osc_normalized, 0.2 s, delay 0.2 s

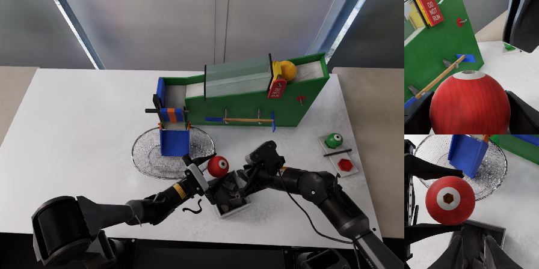R 227 -89 223, 36 58 -73, 67 -70 -23, 21. L 250 -17 189, 65 -75 -14, -74 -58 -34, 65. Camera 3 0 875, 46 5 -89, 6 -100 -2

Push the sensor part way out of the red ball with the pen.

[0.007, -0.114, -0.037, -0.019, 0.011, -0.150, 0.59, 0.000, 0.000, 0.000, 0.000, 0.000, 0.000, -0.08]
